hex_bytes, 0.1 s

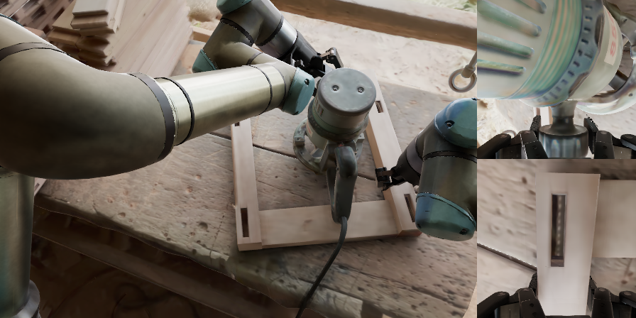R 295 737 367, 0 98 19, -100 2 -7, 51. L 160 636 557, 64 76 -11, -76 65 5, 52. Camera 768, -7 85 52, 100 8 0

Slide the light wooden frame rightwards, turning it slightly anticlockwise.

7FC7E07FD80B8007ECE127FB7F180E800800800D93
